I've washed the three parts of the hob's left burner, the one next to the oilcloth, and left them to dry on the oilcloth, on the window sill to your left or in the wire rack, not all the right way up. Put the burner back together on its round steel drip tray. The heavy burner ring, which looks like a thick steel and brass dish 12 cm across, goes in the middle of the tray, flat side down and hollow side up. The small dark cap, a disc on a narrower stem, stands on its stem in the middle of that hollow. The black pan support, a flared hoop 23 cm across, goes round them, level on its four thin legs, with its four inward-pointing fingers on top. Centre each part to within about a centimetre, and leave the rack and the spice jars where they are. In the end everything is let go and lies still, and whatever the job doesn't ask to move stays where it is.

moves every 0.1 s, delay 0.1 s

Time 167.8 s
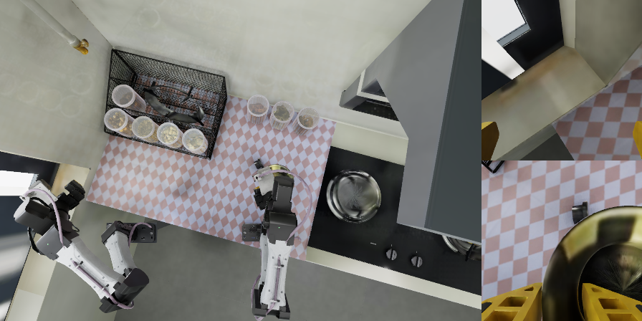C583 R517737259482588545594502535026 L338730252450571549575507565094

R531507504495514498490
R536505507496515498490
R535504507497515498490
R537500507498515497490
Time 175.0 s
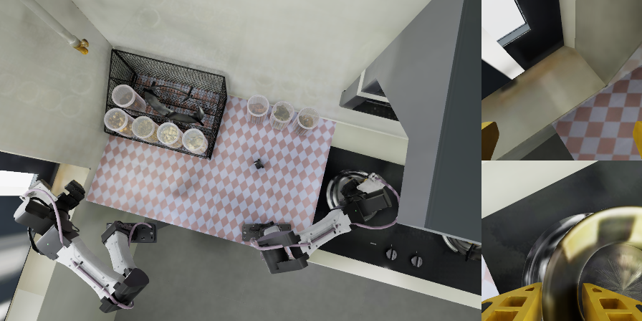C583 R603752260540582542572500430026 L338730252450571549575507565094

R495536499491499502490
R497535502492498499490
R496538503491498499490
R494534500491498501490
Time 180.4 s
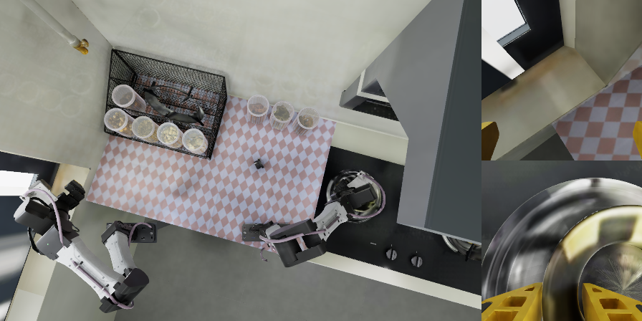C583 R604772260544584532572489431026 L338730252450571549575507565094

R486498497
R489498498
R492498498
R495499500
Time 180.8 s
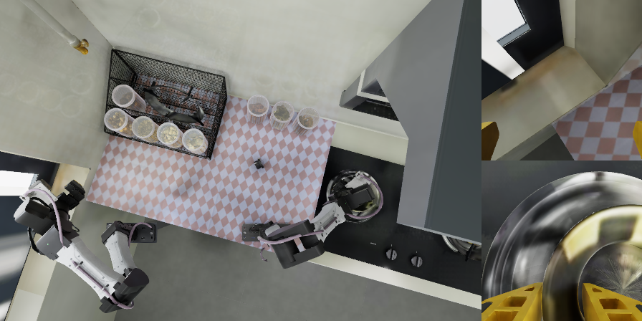C583 R603772260544584532572489431026 L338730252450571549575507565094

R497500502
R498500502
R498500502
R498500502
R498500502
R498500502
R498500502
R498500502
R498500502
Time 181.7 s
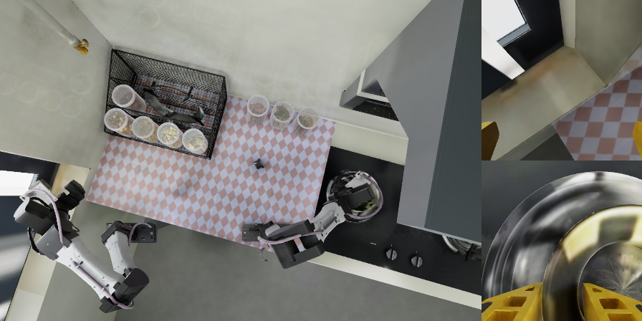C583 R603772260544584532571489431026 L338730252450571549575507565094

R498500502
R498500502
R498500502
R498500502
R498500502
R498500502
R495505500500500503540
R492510498499500505540
R490512496499501505531
R490511495499501505508
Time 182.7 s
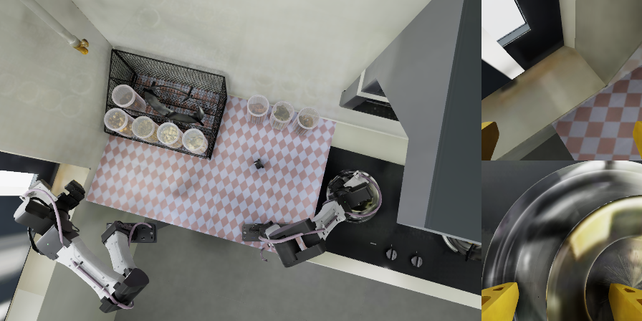C583 R601775260541586530572490432066 L338730252450571549575507565094

R491510495500502505500
R492510494500502504500
R488492491501502503500
R485475488502502503500
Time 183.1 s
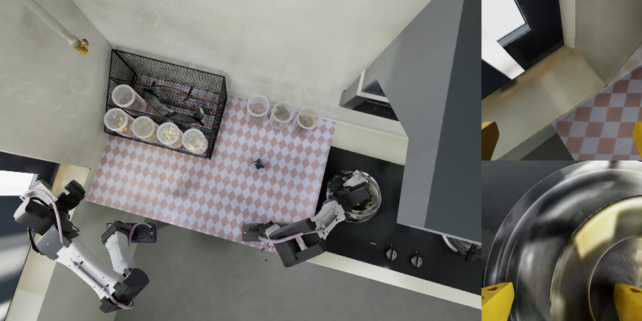C583 R601775260541586531573490432071 L338730252450571549575507565094

R482460488503502502500
R487449494505502499500
R485452500505503500500
R485457505505504501500
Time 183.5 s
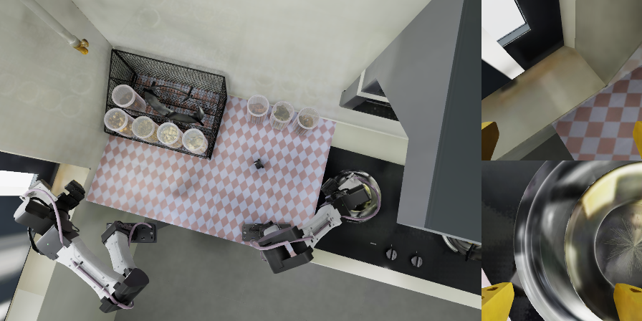C583 R591768256532590528574494432071 L338730252450571549575507565094

R481470510502506507500
R478482513499508511500
R477489515497510513500
R476494515494512514500
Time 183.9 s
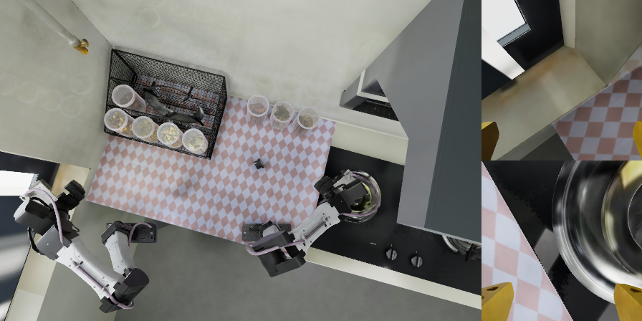C583 R581764258519595524573503431071 L338730252450571549575507565094

R476493515494512512500
R477491517494513509500
R476490518495513507500
R475490519495513507500
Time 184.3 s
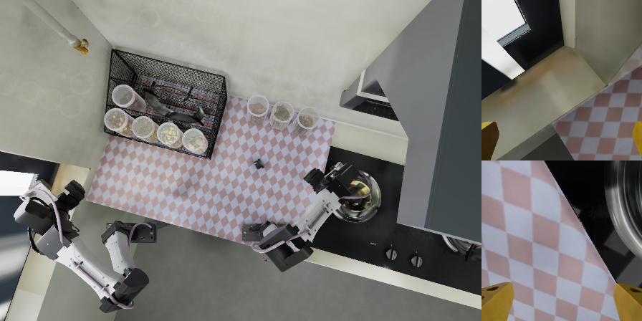C583 R568765263502599512568508427071 L338730252450571549575507565094

R474491519496512506500
R473492520496512505500
R472492521497511505500
R472493521498511505500
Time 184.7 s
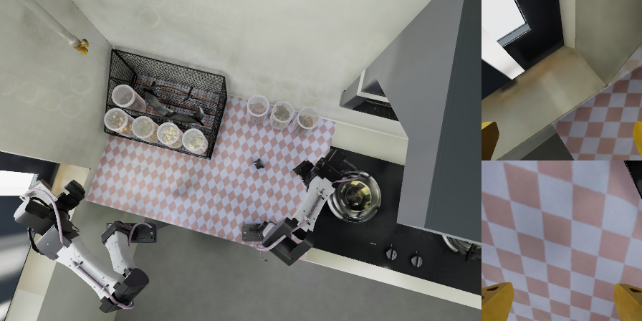C583 R556765268493600503563507422071 L338730252450571549575507565094

R471493522499511505500
R469492522498511505500
R468492523497511506500
R469492524497511506500
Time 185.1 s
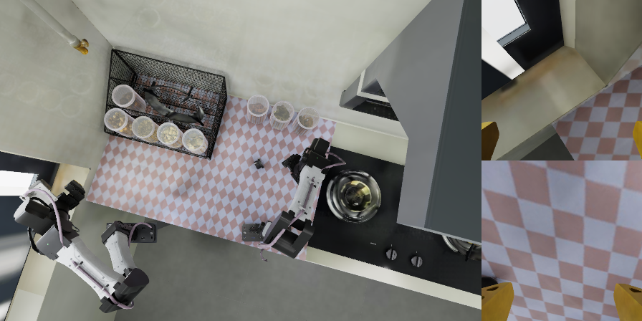C583 R545766273486599497558506419071 L338730252450571549575507565094

R469492524497511506500
R469491524496511506500
R481490518498510504500
R483490517498510504500
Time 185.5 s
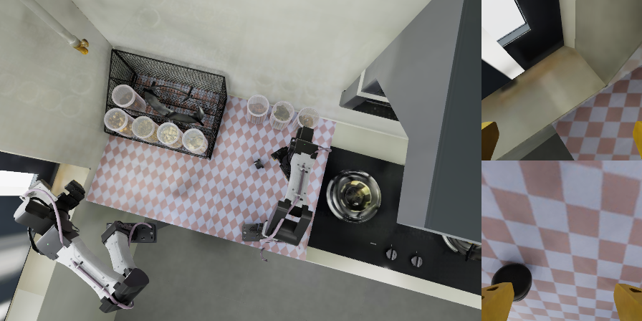C583 R532767279478597489553502415071 L338730252450571549575507565094

R484490516498509504500
R484491517499508504500
R486491515499507504500
R488490513499507504500
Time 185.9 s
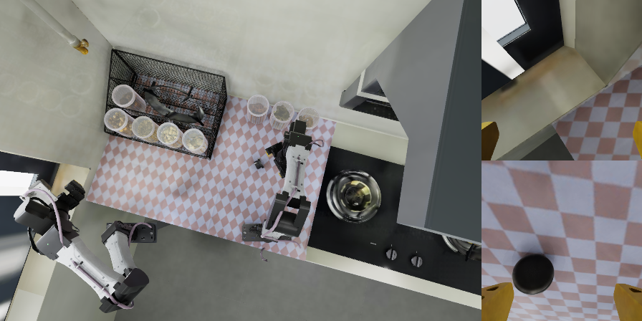C583 R528766282474596486549500413071 L338730252450571549575507565094

R490491513500506504500
R492491512500505503500
R493491511500505503500
R493491511500504502500
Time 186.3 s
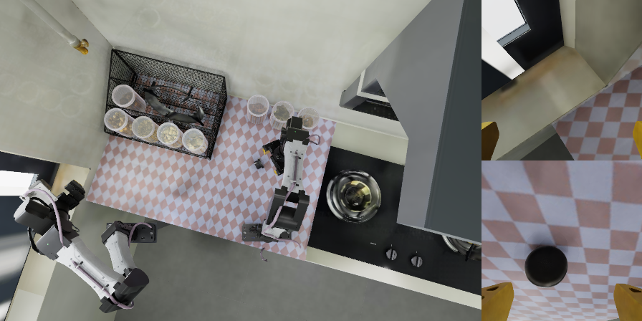C583 R524766284470594483546498411071 L338730252450571549575507565094

R493491510500504502500
R495492510501504502500
R497492509502504502500
R498492508502503501500
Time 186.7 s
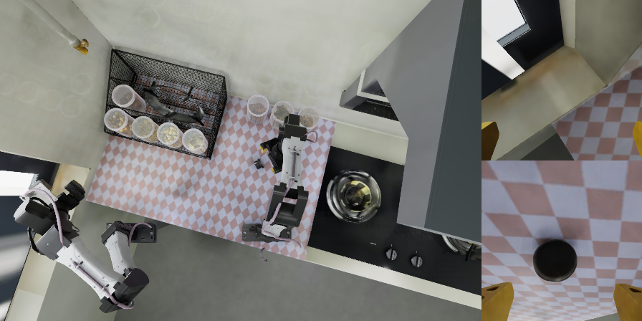C583 R521766285468593481544497410071 L338730252450571549575507565094

R499492507502503501500
R500492507502502500500
R501492506502502500500
R502492506503502500500
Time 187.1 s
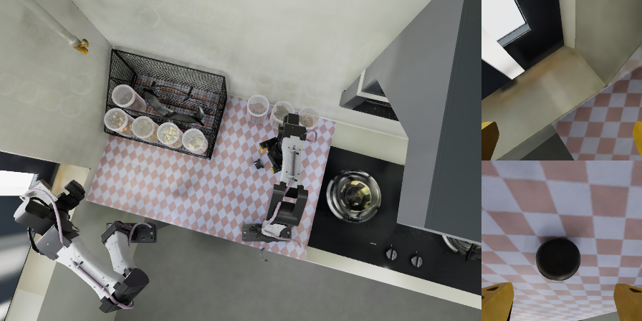C583 R521766286467592481544497410071 L338730252450571549575507565094

R502492506503502500500
R502492506503502500500
R502492506503502500500
R502492506503502500500
R502492506503502500500
R502493505
R502494503
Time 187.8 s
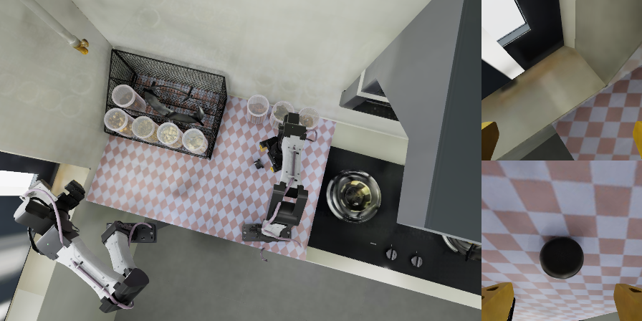C583 R521765287467593482543498410071 L338730252450571549575507565094

R502496501
R501496501
R501496500
R501497500
R501497500
R501497500
R501497500
R502497500
R501497500
R501497500
R501497500
R493509495501499500500
R487520490501498499500
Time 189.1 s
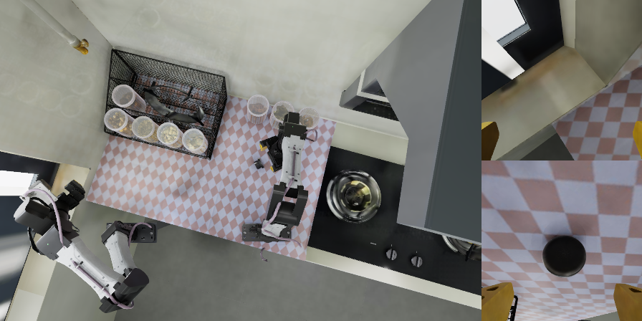C583 R521765287466593483543499410071 L338730252450571549575507565094

R487520487
R487521486
R491521489499499500500
R492521489
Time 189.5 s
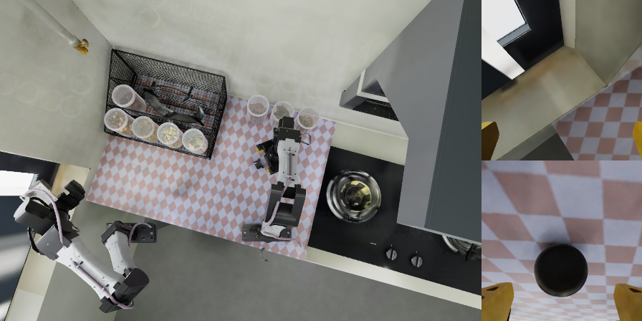C583 R517771285467593483544499410071 L338730252450571549575507565094

R492519489
R493514491
R494513492
R494513493
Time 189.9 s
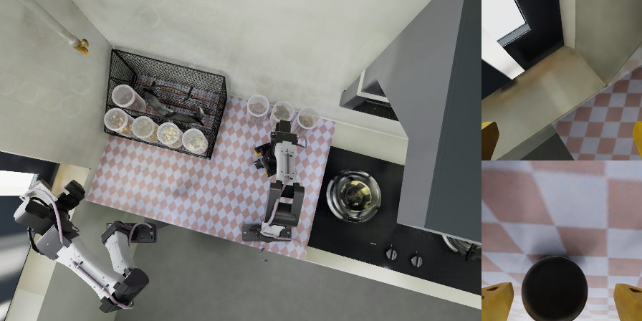C583 R516776283467593482544498410071 L338730252450571549575507565094

R494513493
R495511492
R496509493
R497507494
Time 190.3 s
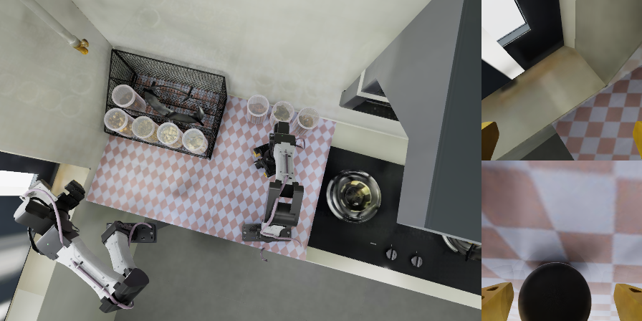C583 R515778283467593483544499410071 L338730252450571549575507565094

R497504498
R497501503
R497501503
R498502503
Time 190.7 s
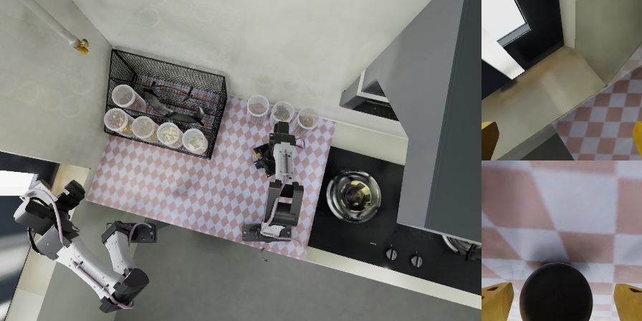C583 R515777284467593484544500410071 L338730252450571549575507565094

R498504499
R498505499
R498504499
R498504499
R498504499
R498504499
R498504499
R498504499
R498504499
R498504499
R498504499
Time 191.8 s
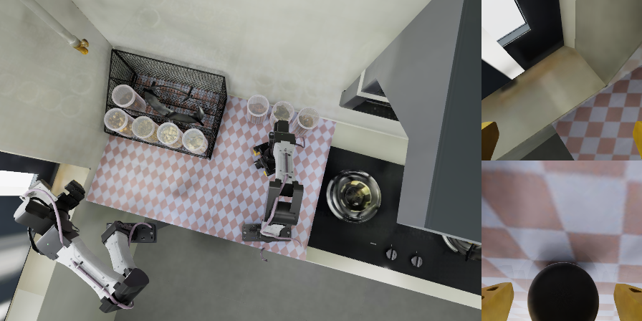C583 R515778284467593483544499410071 L338730252450571549575507565094

R498503499
R498503499
R498503499
R499503499
R499503499
R499502499
R499502499
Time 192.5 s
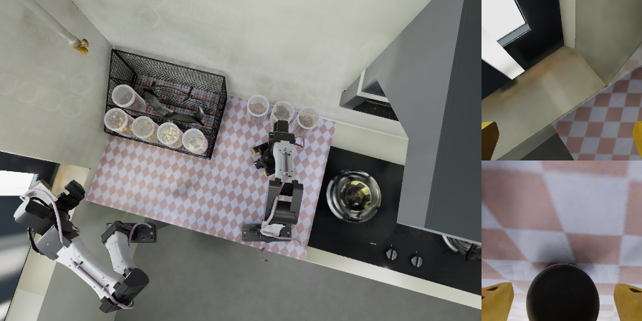C583 R515778284467593483544499410071 L338730252450571549575507565094

R499502499
R499502499
R499502499
R499502499
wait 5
R500500500501500500460
R500500500501500500460
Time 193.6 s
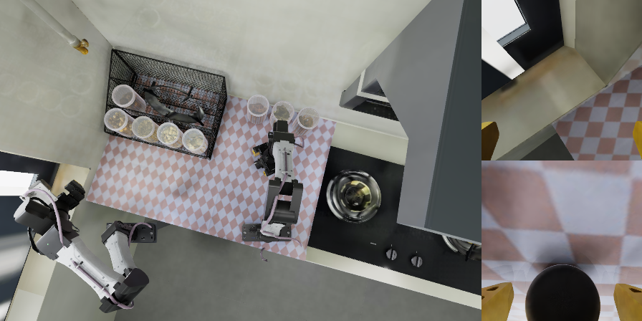C583 R514778284467593482544498410062 L338730252450571549575507565094

R500500499501500500480
R500500499500500500486
R500500498500500500486
R500500499500500500486
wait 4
R502481501503500500490
R503462503505500500490
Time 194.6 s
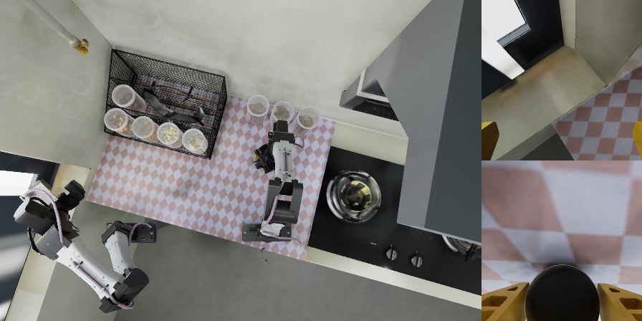C583 R514778283467593481544498410047 L338730252450571549575507565094

R512452504509498499490
R522450508515497497490
R531462500515495497490
R538475491513493496490
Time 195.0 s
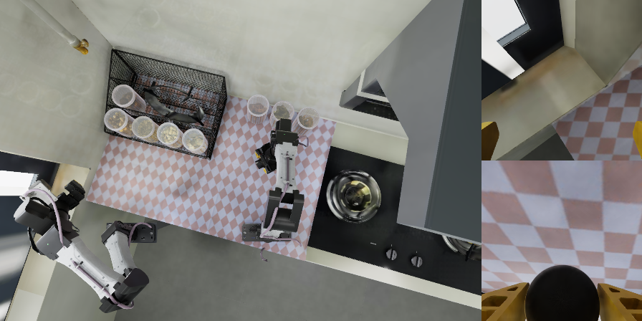C583 R517766283467593487545503411047 L338730252450571549575507565094

R541483487514490496490
R540488484513488496490
R529493486510490496490
R525494489510490496490
